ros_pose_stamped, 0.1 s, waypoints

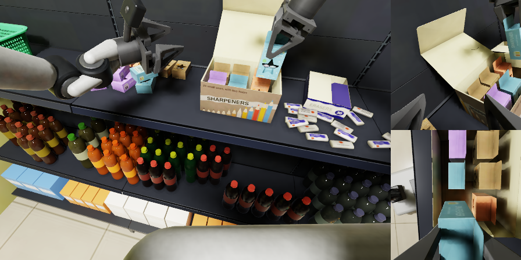R 512 -128 185, 9 33 -94, 96 -29 -1, 28. L 541 106 199, 52 -85 0, -79 -49 -36, 63. Base. Camera 67 58 387, 69 -1 -73, -1 -100 0
right_pose: {position: {x: 0.5119, y: -0.1276, z: 0.1851}, orientation: {x: -0.792, y: -0.584, z: -0.139, w: 0.108}}
right_gripper: {position: 0.0285}
left_pose: {position: {x: 0.5409, y: 0.1061, z: 0.1994}, orientation: {x: 0.543, y: -0.453, z: 0.671, w: 0.224}}
left_gripper: {position: 0.0631}
base: {forward: 0.0000, left: 0.0000, turn_left: 0.000}

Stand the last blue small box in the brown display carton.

right_pose: {position: {x: 0.5119, y: -0.1276, z: 0.1851}, orientation: {x: -0.793, y: -0.583, z: -0.138, w: 0.110}}
right_gripper: {position: 0.0254}
left_pose: {position: {x: 0.5410, y: 0.1081, z: 0.1994}, orientation: {x: 0.543, y: -0.451, z: 0.673, w: 0.223}}
left_gripper: {position: 0.0643}
